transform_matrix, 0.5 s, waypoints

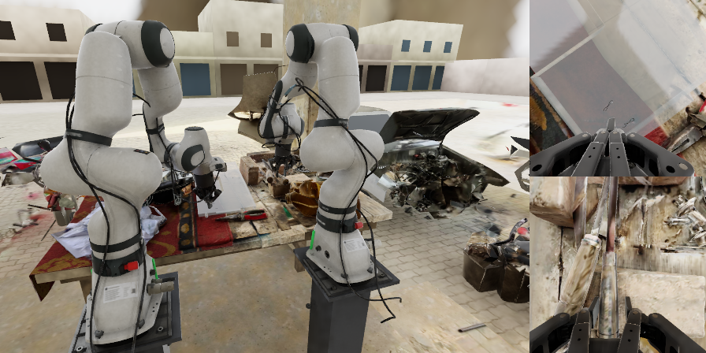R 551 -332 95, 18 -1 -98, 2 -100 1, 40. L 439 33 33, 18 -12 -98, -62 -78 -2, 0. Camera -681 145 562, 90 -29 -34, -30 -95 0
right matrix: 0.984 0.020 0.176 0.551 0.022 -1.000 -0.010 -0.332 0.176 0.014 -0.984 0.095; gripper: 0.040
left matrix: 0.761 -0.623 0.179 0.439 -0.612 -0.782 -0.120 0.033 0.215 -0.018 -0.976 0.033; gripper: 0.000

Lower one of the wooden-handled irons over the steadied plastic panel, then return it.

right matrix: 0.985 0.012 0.171 0.567 0.012 -1.000 -0.001 -0.332 0.171 0.003 -0.985 0.084; gripper: 0.000
left matrix: 0.764 -0.624 0.167 0.436 -0.611 -0.782 -0.123 0.034 0.207 -0.008 -0.978 0.019
